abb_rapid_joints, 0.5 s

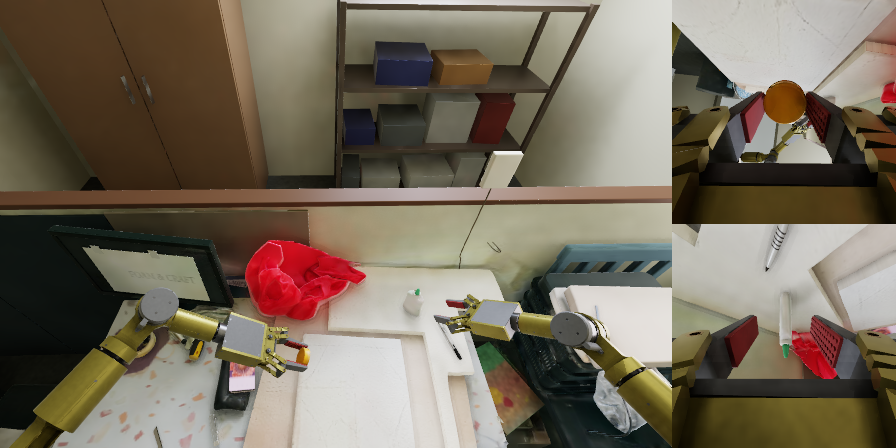R joints -90 70 -111 88 52 -42 -46, 538 -314 151, 50 55 -67, -74 67 0, 59. L joints -92 -89 112 -89 -55 72 -111, 378 82 193, -1 -83 -56, 99 6 -11, 45. Torso joints 375. Base. Camera 67 4 983, 70 0 -72, 2 -100 2
T_ROB_R: MoveAbsJ [-89.9,69.8,-111.0,87.6,52.0,-41.6,-46.3], vmax, fine, tool0;
T_ROB_R: g_MoveTo 58.9;
T_ROB_L: MoveAbsJ [-92.4,-89.3,112.5,-88.8,-55.3,72.4,-110.6], vmax, fine, tool0;
T_ROB_L: g_MoveTo 44.9;
Set_torso [375.0];
Set_base [0.0,0.0,0.0];

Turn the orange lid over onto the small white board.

T_ROB_R: g_MoveTo 60.1;
T_ROB_L: MoveAbsJ [-87.6,-99.0,109.1,-92.2,-66.9,68.2,-98.5], vmax, fine, tool0;
T_ROB_L: g_MoveTo 39.8;
